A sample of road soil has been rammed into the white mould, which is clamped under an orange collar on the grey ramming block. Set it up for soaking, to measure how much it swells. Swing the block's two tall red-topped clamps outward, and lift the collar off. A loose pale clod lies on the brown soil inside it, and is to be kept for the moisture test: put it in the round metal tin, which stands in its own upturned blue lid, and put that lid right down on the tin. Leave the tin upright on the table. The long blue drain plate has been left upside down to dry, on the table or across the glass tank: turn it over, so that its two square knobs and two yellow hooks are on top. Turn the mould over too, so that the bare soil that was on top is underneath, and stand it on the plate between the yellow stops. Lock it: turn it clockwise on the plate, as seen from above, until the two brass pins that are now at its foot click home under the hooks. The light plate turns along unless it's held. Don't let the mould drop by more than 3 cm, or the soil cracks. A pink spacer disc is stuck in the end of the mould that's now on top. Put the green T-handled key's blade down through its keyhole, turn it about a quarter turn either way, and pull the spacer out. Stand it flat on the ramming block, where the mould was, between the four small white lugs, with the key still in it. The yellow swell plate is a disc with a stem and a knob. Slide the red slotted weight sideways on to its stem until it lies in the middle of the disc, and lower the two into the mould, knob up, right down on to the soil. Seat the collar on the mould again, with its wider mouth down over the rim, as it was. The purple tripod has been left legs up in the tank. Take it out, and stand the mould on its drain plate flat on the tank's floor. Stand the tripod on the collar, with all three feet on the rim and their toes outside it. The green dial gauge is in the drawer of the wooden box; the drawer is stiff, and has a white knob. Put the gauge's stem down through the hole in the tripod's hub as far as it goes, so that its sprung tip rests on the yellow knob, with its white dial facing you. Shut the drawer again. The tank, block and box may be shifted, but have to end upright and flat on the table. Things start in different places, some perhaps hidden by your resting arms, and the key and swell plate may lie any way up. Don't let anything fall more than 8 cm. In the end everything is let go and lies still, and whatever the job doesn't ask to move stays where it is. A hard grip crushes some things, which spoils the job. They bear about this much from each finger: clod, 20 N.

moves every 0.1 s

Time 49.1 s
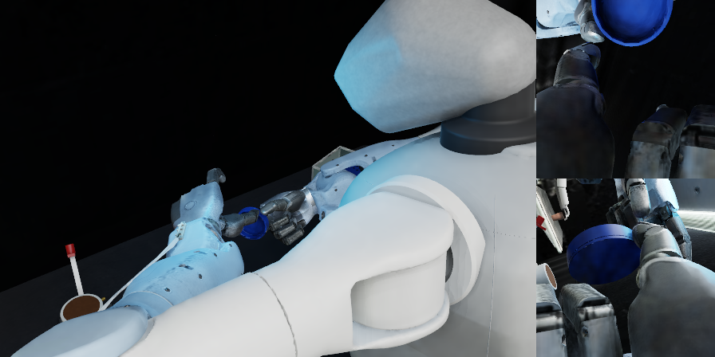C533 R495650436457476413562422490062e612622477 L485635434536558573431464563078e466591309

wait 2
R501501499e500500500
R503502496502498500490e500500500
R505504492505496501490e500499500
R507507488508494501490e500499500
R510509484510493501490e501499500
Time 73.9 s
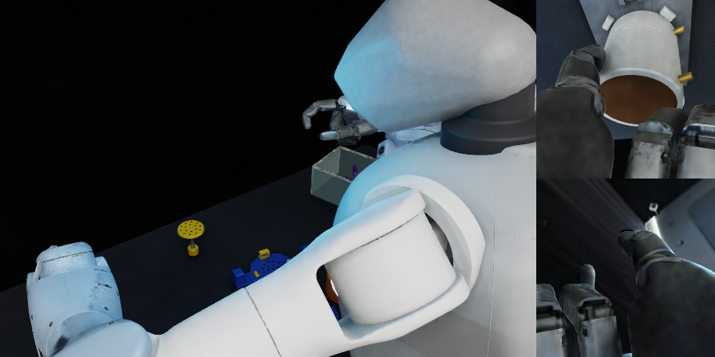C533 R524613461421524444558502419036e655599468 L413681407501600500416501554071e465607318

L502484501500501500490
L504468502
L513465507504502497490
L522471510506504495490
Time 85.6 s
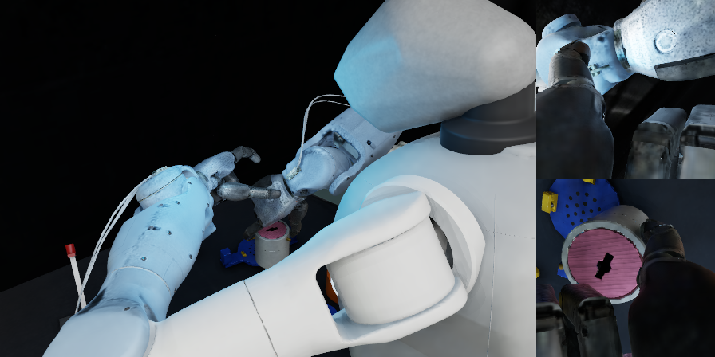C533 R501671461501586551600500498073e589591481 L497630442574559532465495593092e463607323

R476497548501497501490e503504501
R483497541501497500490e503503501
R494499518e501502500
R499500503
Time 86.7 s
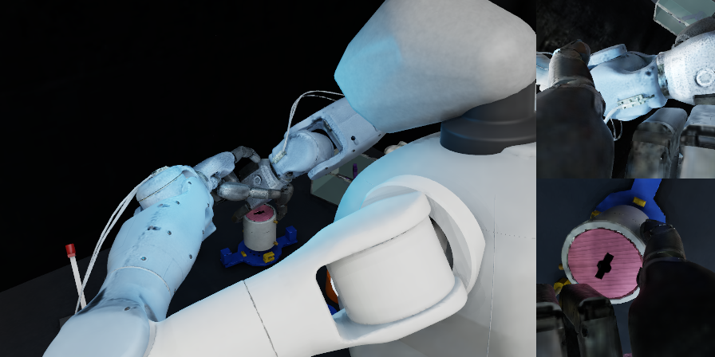C533 R496672474499586551600500501073e589592481 L497630442574559532465495593092e463607323

R500503500
Re497494499
R500502500e496493499
R500503501
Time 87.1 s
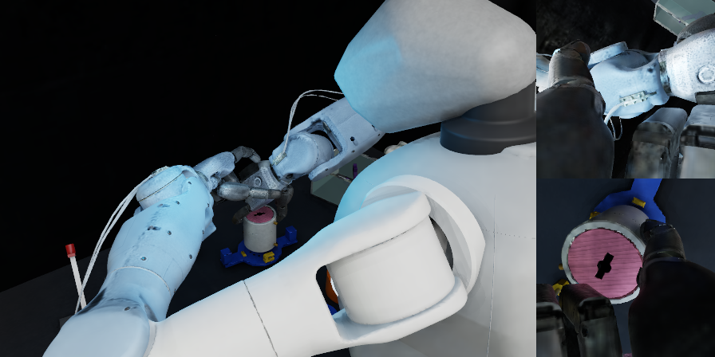C533 R496673474499586551600500501073e589591481 L497630442574559532465495593092e463607323

R500504500
R500504500
R500504500
R500503500
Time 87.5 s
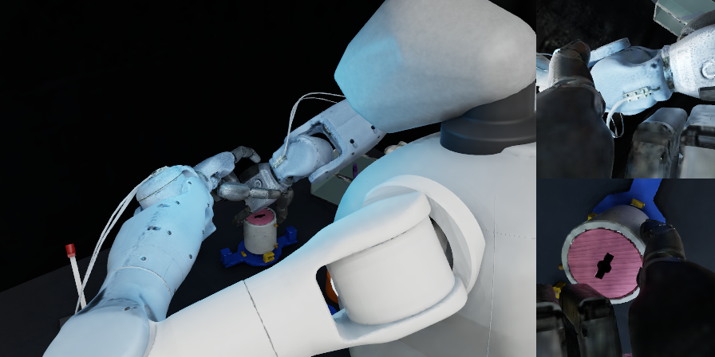C533 R496674474499586551600500501073e588592481 L497630442574559532465495593092e463607323

R499503500
R499504500
R500504499
R500504500
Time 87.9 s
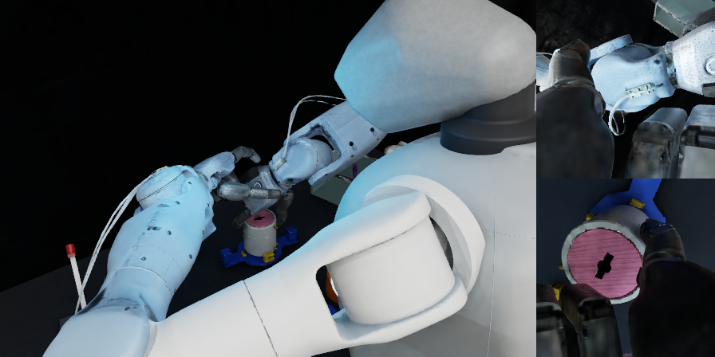C533 R496676474499586551600500501073e588592481 L497630442574559532465495593092e463607323

R500504500e496497499
R500504500e496496499
R499503500
R500503500
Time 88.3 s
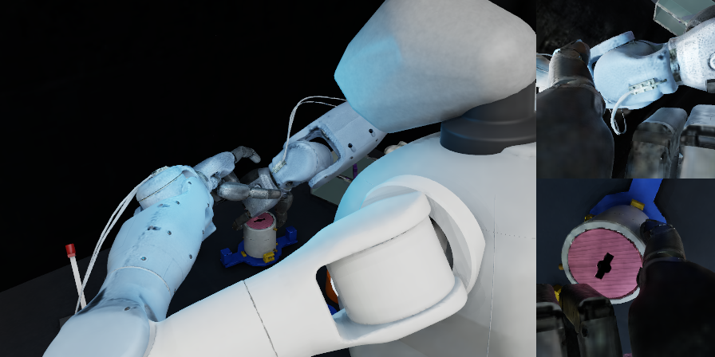C533 R496677474499586551600500501073e587592480 L497630442574559532465495593093e463607323

R500503499
R500504500
R500504500
R500504500
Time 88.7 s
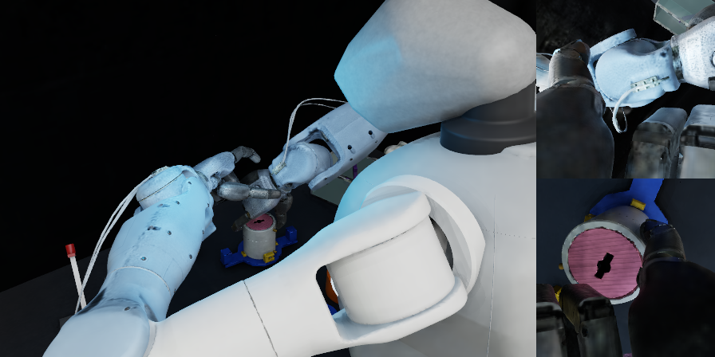C533 R495678474499586552600501501073e586592480 L497630442574559532465495593093e463607323

R500500500
R500500500
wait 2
L497504502e500502502
L489514510499498500500e500506508
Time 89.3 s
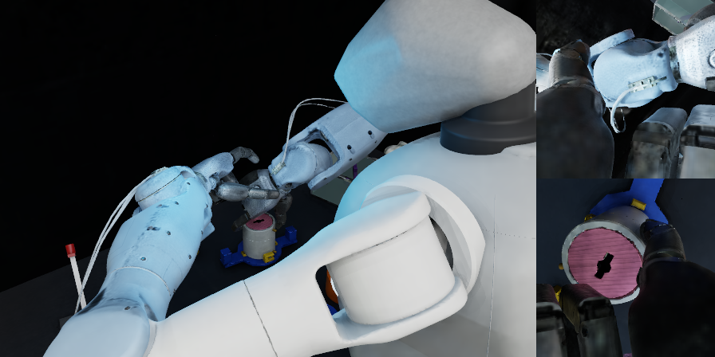C533 R495678474499586552600501501073e586592480 L496632443574559532464495593093e463608324

L481528519498496501500e500511516
L476541525498494502500e500516523
L474552527497494503500e502519528
L476561527496495505500e504520532
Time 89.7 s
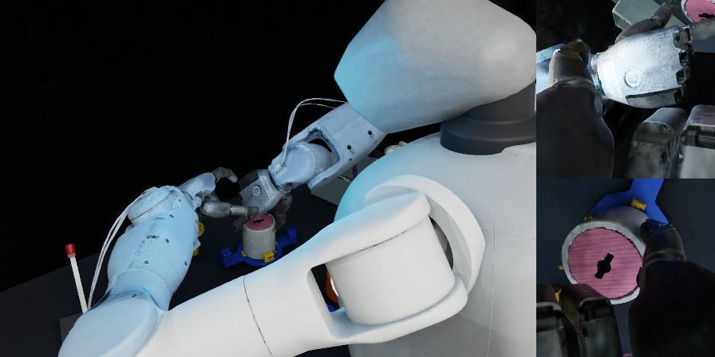C533 R495678474499586552600501501073e586592480 L485651454568564535456497590093e464614334

L479565525495496506500e506520534
L484564520494497507500e509519533
L488560515494498507500e510517530
L492552511495499506500e510514526
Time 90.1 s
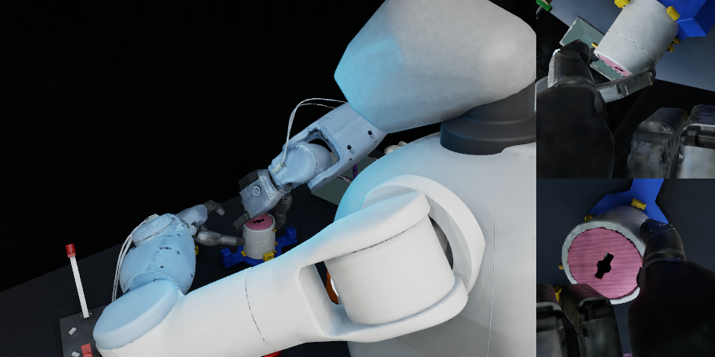C533 R495678474499586552600501501073e586592480 L478675461561572533453500588093e467621346

L496539507496500505500e508510520
L499522504497500503500e505506512
L500508502e502502505
hold
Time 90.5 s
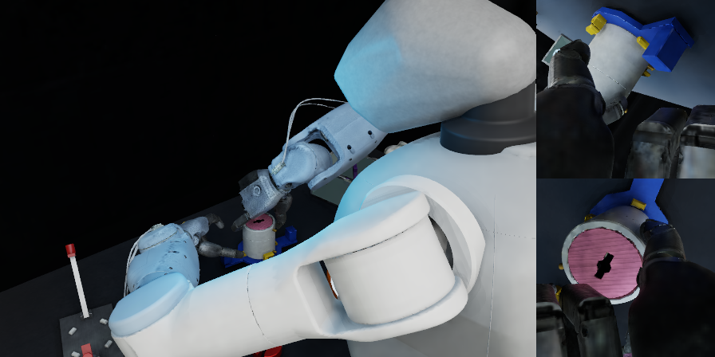C533 R495678474499586552600501501073e586592480 L477686463557577530453501588093e469624352

hold
hold
hold
L500506501501501500460
L500512501500501500460
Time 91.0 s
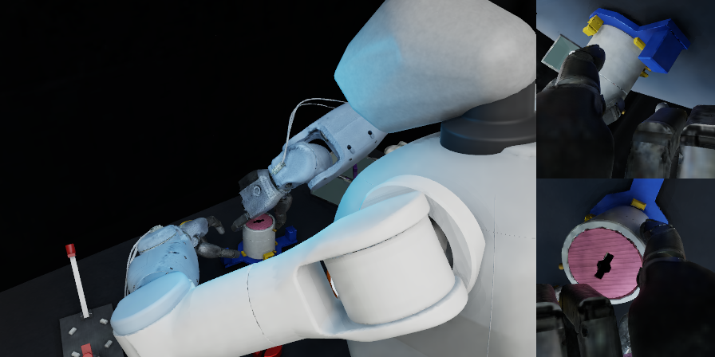C533 R495678474499586552600501501073e586592480 L476687463557576530453501588071e469624352

L501514501500501500468
L501514502500501500488
L501513501500501500495
L501506500500501500463
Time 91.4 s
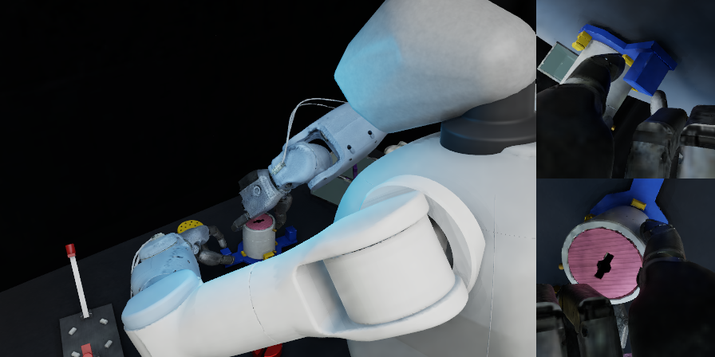C533 R495678474499586551600501501073e586592480 L476693463557577529454501589028e471626355

L501502500500500500462
L500500500500500500485
L500500500500500500485
L501500500500500500485
L503500495500493500490
L505500491500487500490
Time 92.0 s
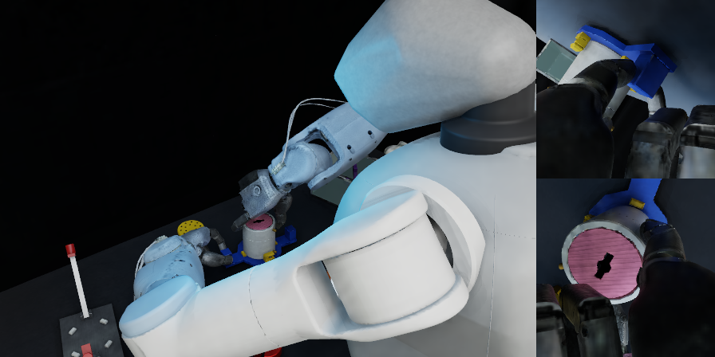C533 R495678474499586551600501501073e586592480 L477693462555577533447500585019e471627352

L504500492500491500490
L505500493500492500490
L506500493500490500490
L505500493500490499490
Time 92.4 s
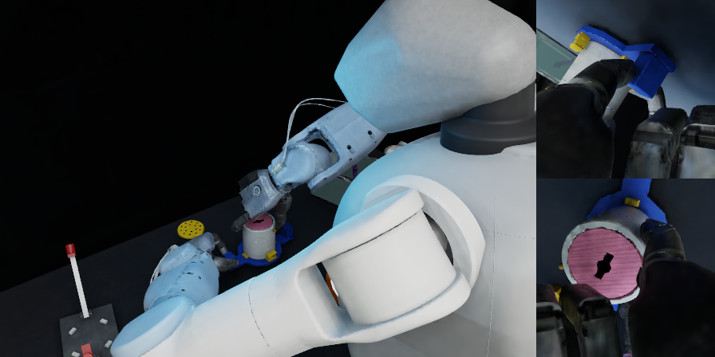C533 R495678474499586551600501501073e586592480 L479693460549577541436500576019e471628345

L505500494500491499490
L506500494500491500490
L505500495500492500490
L504500496500494500490
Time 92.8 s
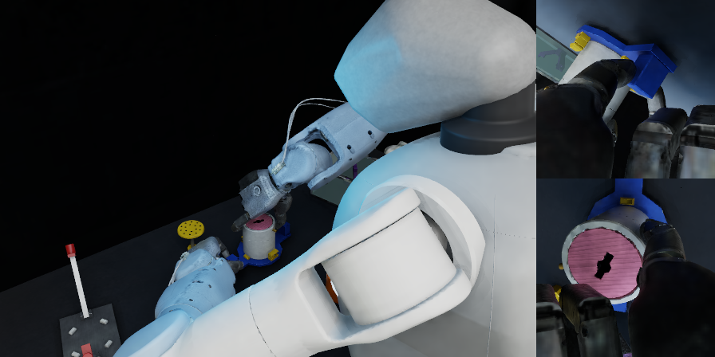C533 R495678474499586551600501501073e586592480 L481693458544577547426500568019e471629341

L504500496500494500490
L505500496500494500490
L504500497500494499490
L504500497500495499490
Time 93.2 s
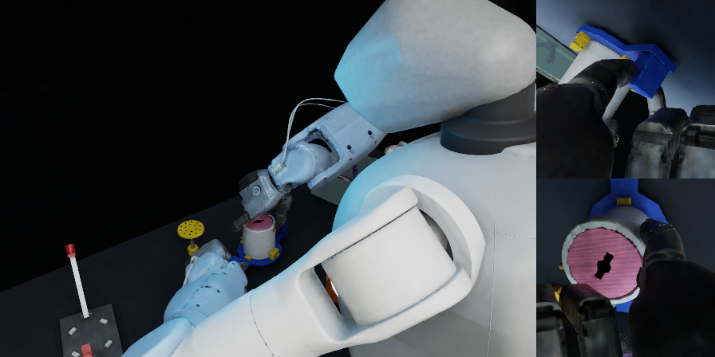C533 R495678474499586551600501501073e586592480 L482693456539577551421501561019e472629338

L504500497500496500490
L504500498500496500490
L503500499
L503500498500497500490
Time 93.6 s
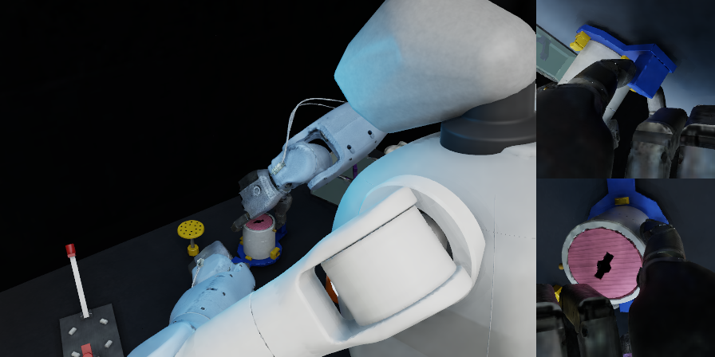C533 R495678474499586551600501501073e586592480 L483693456537577552418501557019e472630338

L503500498500496500490
L504500498500496500490
L504500498500495500490
L504500498500495500490
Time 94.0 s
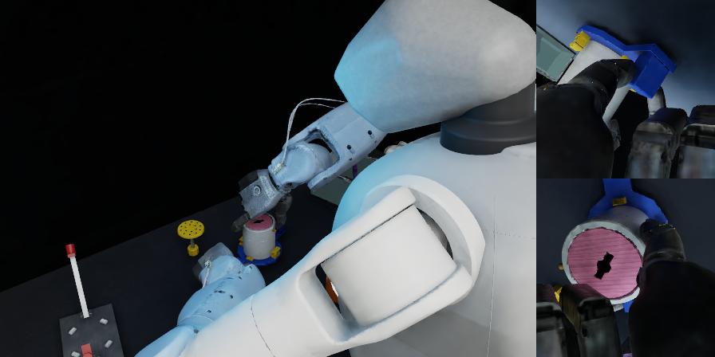C533 R495678474499586551600501501073e586592480 L484693455533577555413501550019e473631337

L504500498500496500490
L504500498500496500490
L503500499
L503500500
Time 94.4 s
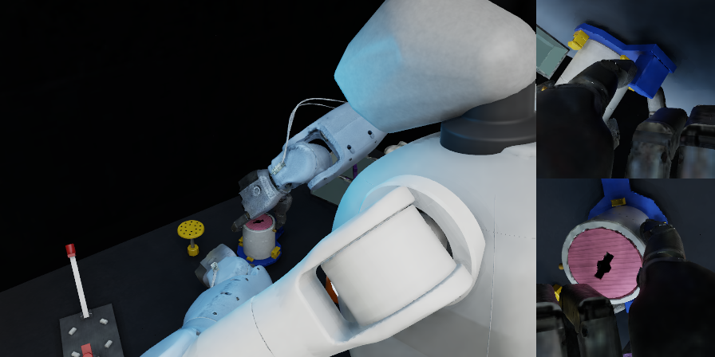C533 R495678474499586551600501501073e586592480 L485693454529577557411500546018e474632336

L503500500
L502500500
L502500500
L503500500
L503500500
L502500500
L502500500
R501501501500500500526 L503500500500500499523
R501501501500500500526 L503500500500500499523
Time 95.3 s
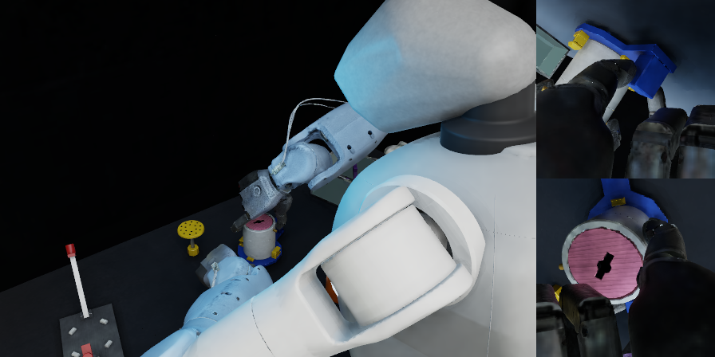C533 R495678474499586551600501501077e586592480 L485693454530577557411501546019e474632336

R500500501500501500516 L502500500500501500517
hold
hold
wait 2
R500480500 L500480500
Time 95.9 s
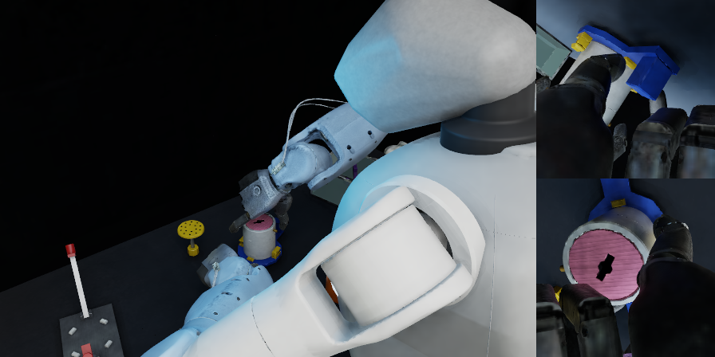C533 R495677474499586551600501501093e586592480 L486692454530577556411501547035e474631336

R500460500 L500460500
R500473501 L499473500
R500493500 L499494499
R501500500
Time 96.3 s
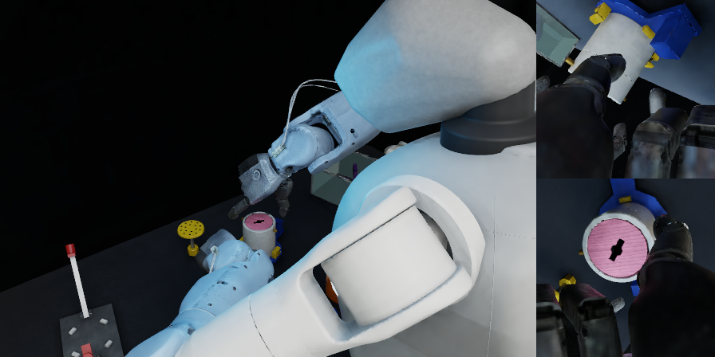C533 R495668474499586551600501500093e590587481 L485683454530577557411500546035e471628334

hold
hold
R518485503497504501460
R536470505494509503460
R541464509493512504471
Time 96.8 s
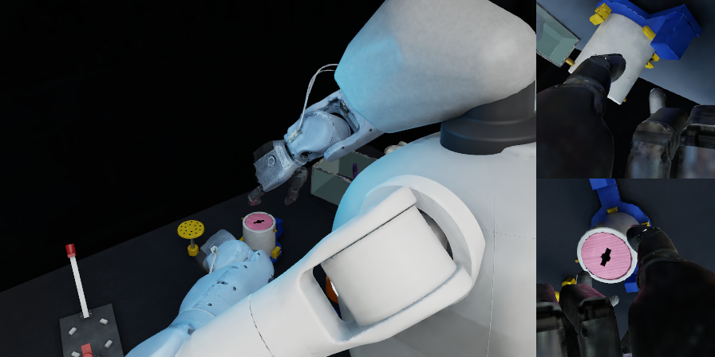C533 R505660475501589546600503492049e601584483 L485683454530577556411501546035e471628334

R541465508492511503490
R541465508492511503495
R541465507492511503500
R541464508492511503500
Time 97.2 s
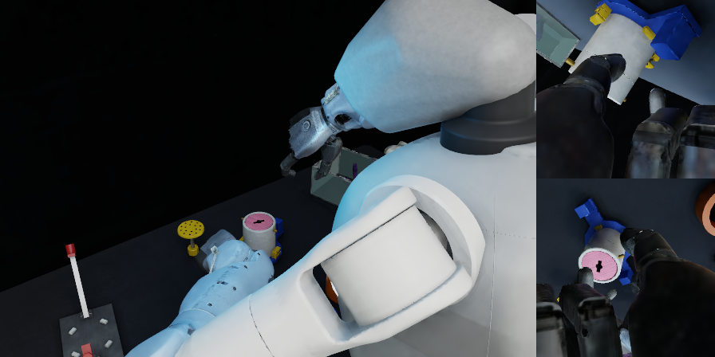C533 R523645478504594534597505475041e622581483 L486683454530577556411501546035e471628334

R542464508492511503500
R524480505496507502500
R506495502
hold
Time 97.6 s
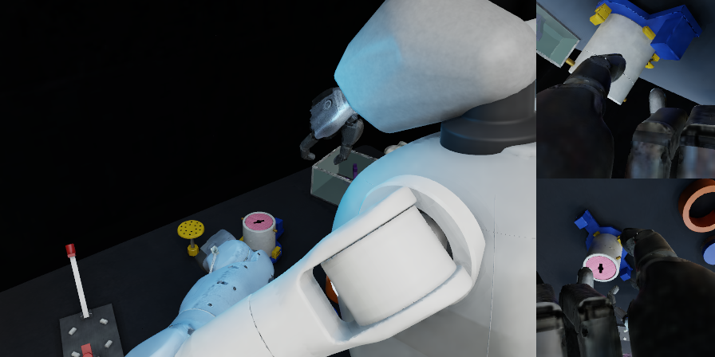C533 R531638480504596529594505467041e634581480 L486683454530577556411501546035e471628334

hold
hold
R502503502498501501500e503502499
R507510507495503503500e512508497
R515519514491505505500e523516492
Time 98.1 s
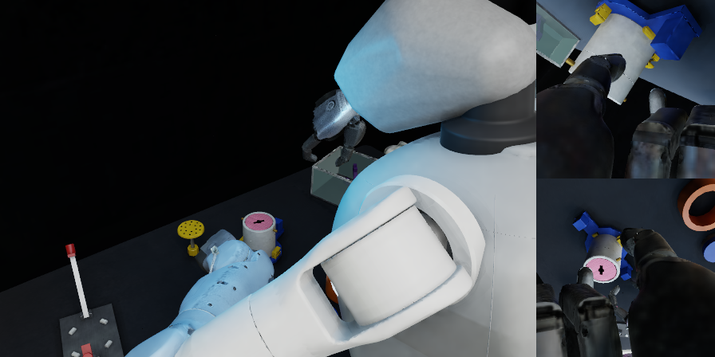C533 R533641482502597523593507464041e638584478 L486683454530577556411501546035e471628334

R526528520487507506500e533520486
R539536525486510507500e541521478
R553541528487511507500e547519470
R569544528489512506500e549513462
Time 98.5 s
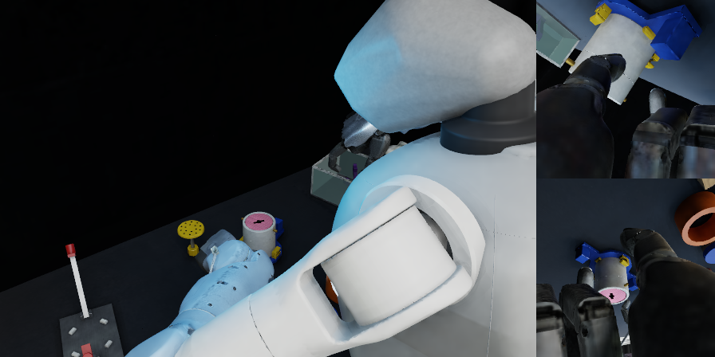C533 R552657493494600505587508451041e655591468 L486683454530577556411501546035e471628334

R584545524492512505500e548504454
R596543517495511502500e544495450
R602536508497510499500e537488449
R602527499499508497500e529481450
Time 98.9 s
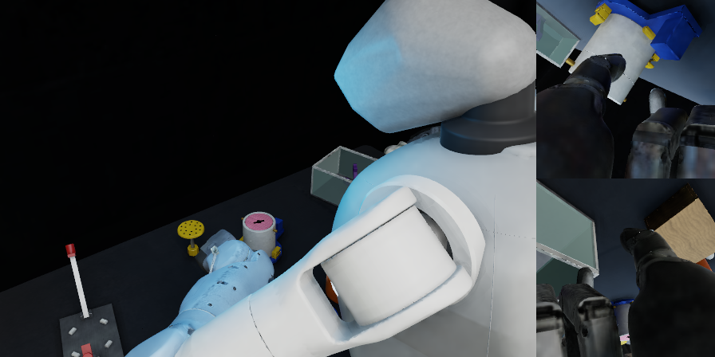C533 R587672499491600499579506439041e672590450 L486683454530577556411501546035e471628334

R596518493500506495500e521477455
R584510489500504494500e514477463
R563504489500502495500e508480473
R537501492501501496500e504487484
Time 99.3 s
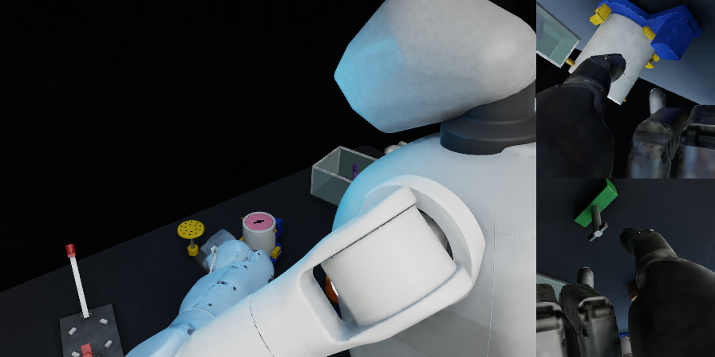C533 R623677495499600500575500434041e678581435 L486683454530577556411501546035e471628334

R514500497e501495493
R502499500
hold
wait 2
R496500501e499500503
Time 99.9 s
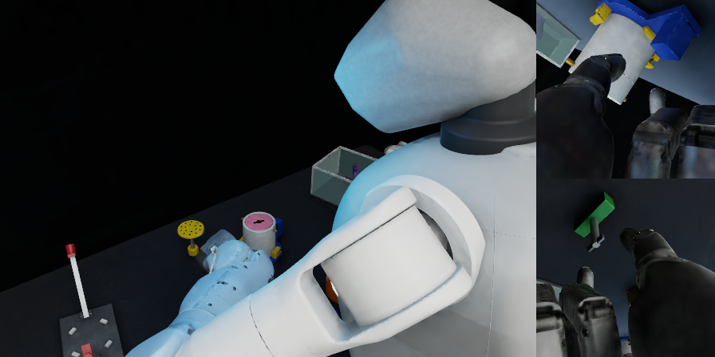C533 R625677495500600500575500434041e678580433 L486683454530577556411501546035e471628334

R488500503500499500500e497500509
R486500503e497500511
R493500501e498500506
hold
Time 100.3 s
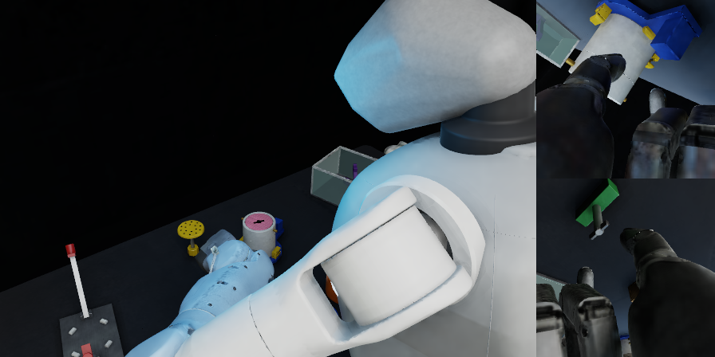C533 R621677496500600500576500435041e678580436 L486683454530577556411501546036e471628334

hold
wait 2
R499506500
R499512500
R500515500
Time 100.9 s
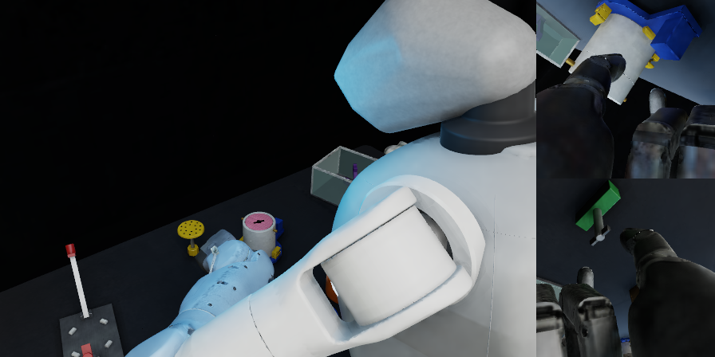C533 R621680496500600500575500434041e677580438 L486683454530577556411501546036e471628334

R500515500
R499514500
R499514500e495500513
R499510499e495499511
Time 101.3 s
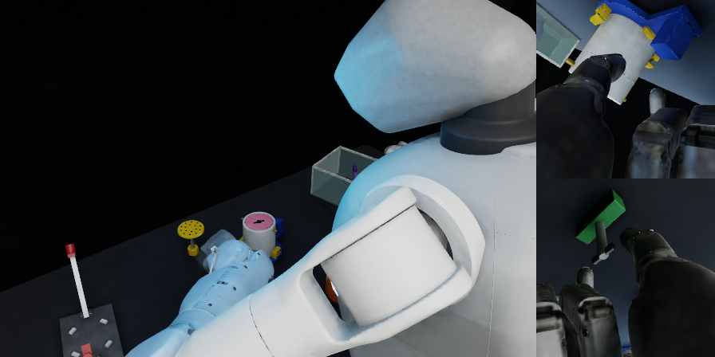C533 R621686496500600500576500434041e675581442 L486683454530577556411501546036e471628334

R500504499499500500468
R500501500500500500468
R500500500500500500490
R500500500500500500493
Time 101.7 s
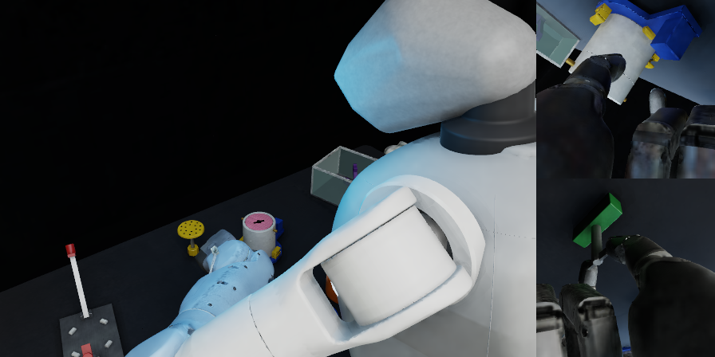C533 R621686496500600500575500434018e675581443 L486683454530577556411501546036e471628334

R500500500500500500493
R500500500500500500493
R498484499499500501490
R496467498
R485466494495501503490
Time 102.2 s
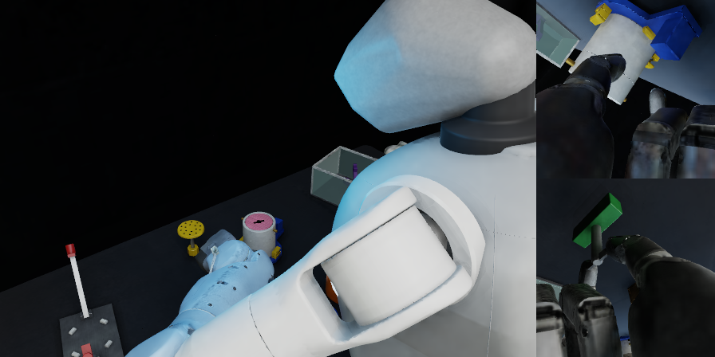C533 R620680495499600499576500435018e676579439 L486683454530577556411501546036e471628334

R475471490492502504490
R471473488491501505490
R471473488491501505490
R483484494495501503490e498495502
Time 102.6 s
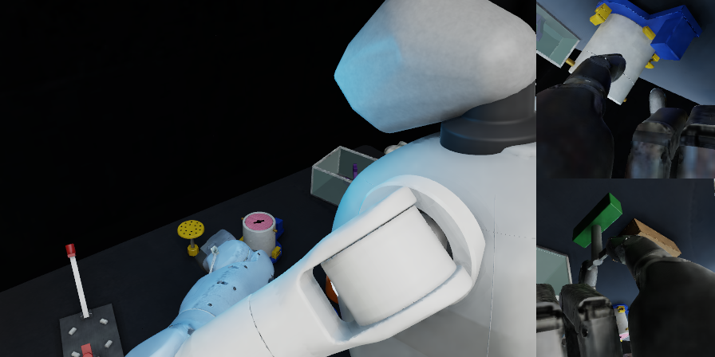C533 R607667490492599485574496433018e677578437 L486683454530577556411501546036e471628334

R496496499e498494503
hold
hold
hold
R496500500499500501490e499501503
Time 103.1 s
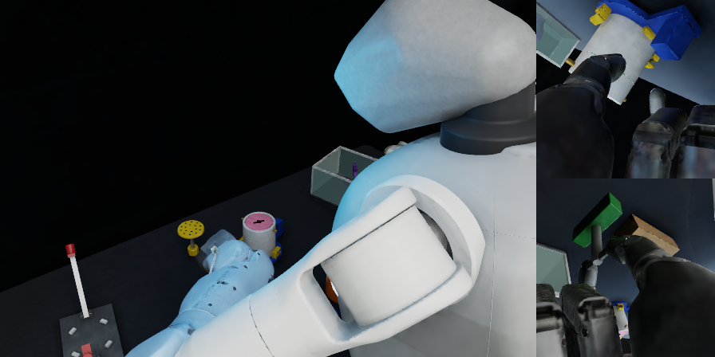C533 R607667490491598484574496433018e676577439 L486683454530577556411501546036e471628334

R485501499496499502490e496503512
R470503497493499505490e491506524
R455506493489499508490e486511533
R443507488484499510490e481518539
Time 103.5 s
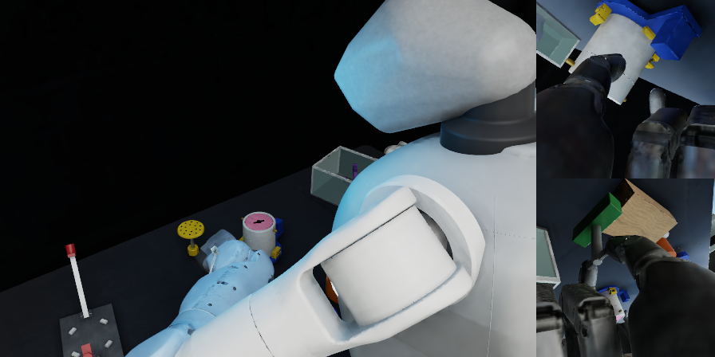C533 R592668488482594471575494434018e671581449 L486683454530577556411501546036e471628334

R433507481480499512490e476526541
R426507473477500513490e472535540
R422505466473502514490e470542535
R422500463470504515500e468548528
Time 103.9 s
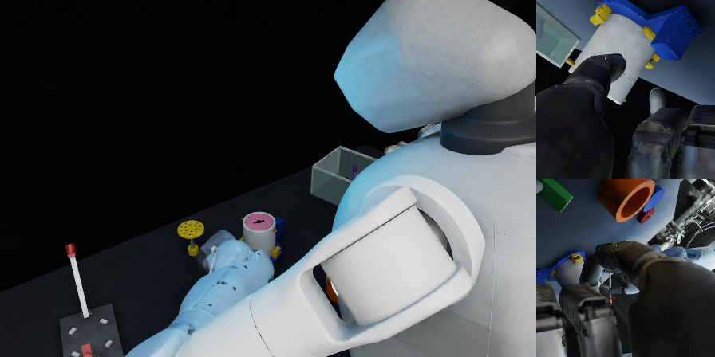C533 R560670477464572441575485436000e660595464 L486683454530577556411501546036e471628334

R427496462468505515508e469552518
R435495462467506514508e471554508
R500500500500500500506
R500500500500500500500
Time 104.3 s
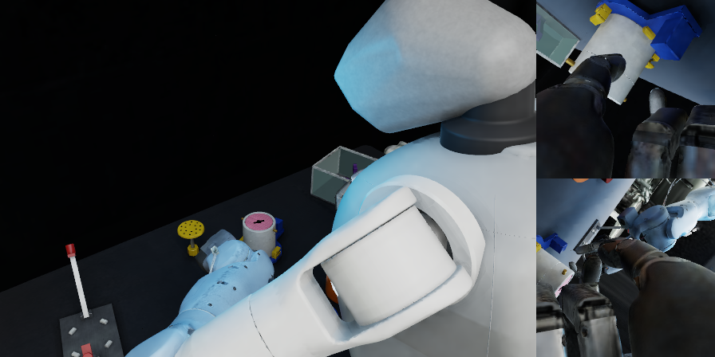C533 R545669468455552428575478438004e653608467 L486683454530577556411501546036e471628334

R486497495492503503500
R491500492496500502500
hold
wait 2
R501502499501499499500e500500500
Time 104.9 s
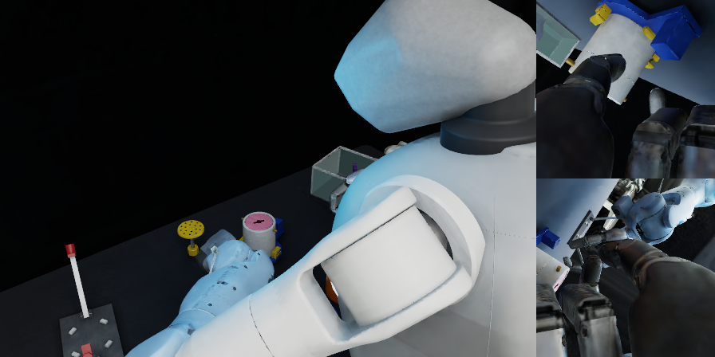C533 R542669467451546425574476437004e652610468 L486683454530577556411501546036e471628334

R502507496505496497500e499498502
R505513492510493494500e497496504
R508519491514491491500e497494505
R511524494518489489500e496493505
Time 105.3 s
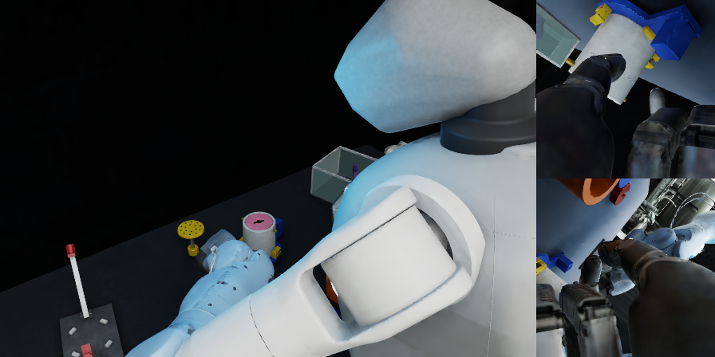C533 R544676464466563430579479442004e650608469 L486683454530577556411501546036e471628334

R514526498522487488500e495492506
R516526505526487488500e495490506
R517524513528487488500e496488506
R517520521530488489500e497488505
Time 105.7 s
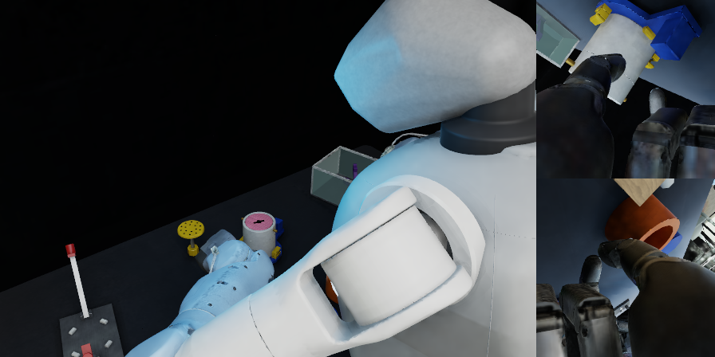C533 R551686467491590458586486451004e649604472 L486683454530577556411501546036e471628334

R516515527530489491500e498488504
R514509530529490492500e498488504
R511504531527491494500e499489503
R508499530524492496500e500490502
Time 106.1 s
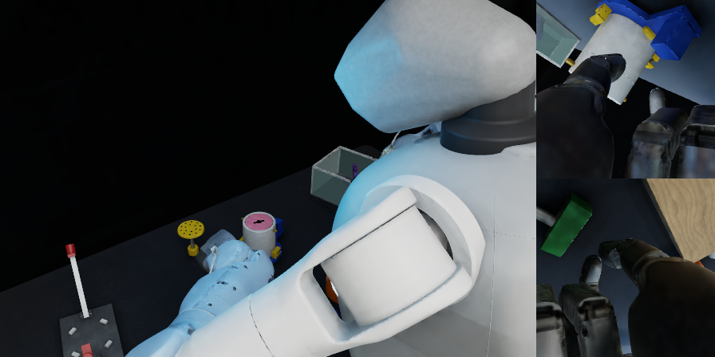C533 R556690480505600499592495461004e648600473 L486683454530577556411501546036e471628334

R506497525520494497500e500492501
R503496519515496498500e500494501
R502497511509498499500e500496501
R501498504503499500500e500498500
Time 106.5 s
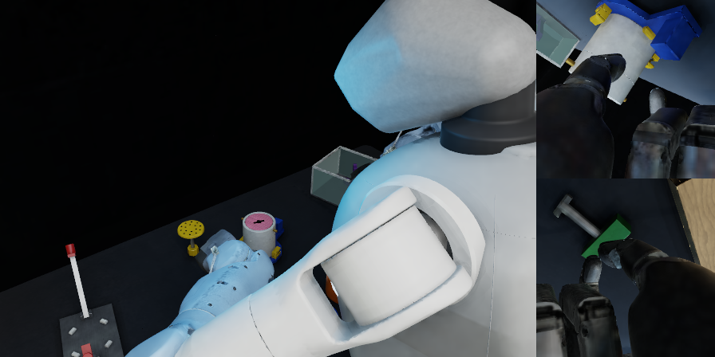C533 R558688486506598518594500465004e648597474 L486683454530577556411501546036e471628334

hold
hold
hold
hold
R500500500500500500540
